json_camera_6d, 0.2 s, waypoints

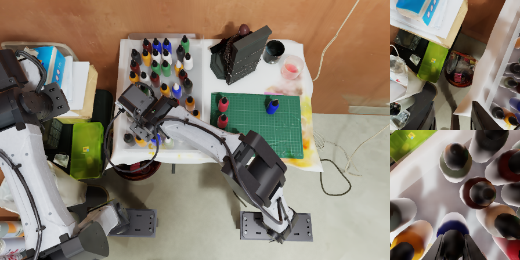R -149 -19 868, -31 5 95, 61 -76 24, 17. L -338 -64 673, -19 -15 97, 92 -38 12, 31. Camera 897, 0 -31 -95
{"right": {"position": [-0.149, -0.019, 0.868], "rotation": [-0.730, -0.652, -0.203, 0.607, -0.756, 0.244], "gripper": 0.017}, "left": {"position": [-0.338, -0.064, 0.673], "rotation": [-0.348, -0.914, -0.210, 0.919, -0.376, 0.117], "gripper": 0.031}}

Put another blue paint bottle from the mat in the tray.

{"right": {"position": [-0.151, -0.020, 0.870], "rotation": [-0.725, -0.657, -0.209, 0.613, -0.752, 0.242], "gripper": 0.030}, "left": {"position": [-0.339, -0.063, 0.673], "rotation": [-0.344, -0.915, -0.209, 0.919, -0.374, 0.124], "gripper": 0.030}}
